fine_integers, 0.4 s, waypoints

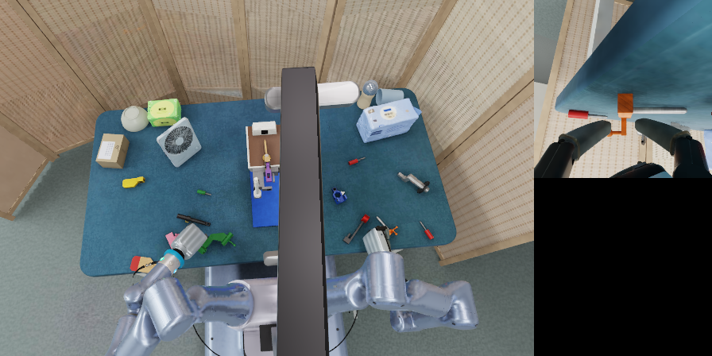R 187 -414 30, 36 -70 -61, 86 51 -8, 21, tips 3 76 130, 5 122 137, -7 87 84, -25 86 81, -44 91 80. L 214 266 34, 7 11 -99, 72 -69 -2, 23, tips -1 70 135, 1 118 143, 11 83 87, 29 84 82, 48 90 80. Camera -38 22 1253, 37 -2 -93, -8 -100 -1
18735,-41353,3029,11011,20302,-6360,2114,288,7623,13040,522,12190,13727,-692,8681,8376,-2511,8620,8073,-4428,9098,8022,21387,26580,3385,-28167,-12043,-1729,2307,-64,7010,13521,110,11766,14259,1114,8282,8705,2896,8362,8227,4774,8957,7999

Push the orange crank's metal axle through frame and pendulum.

18740,-41367,3046,11026,20311,-6353,2661,288,7627,13039,523,12173,13721,-692,8681,8374,-2510,8620,8068,-4428,9098,8022,21184,20983,5742,-27937,-13603,-1080,0,-63,7009,13521,112,11693,14234,1112,8283,8697,2896,8362,8227,4774,8957,7999
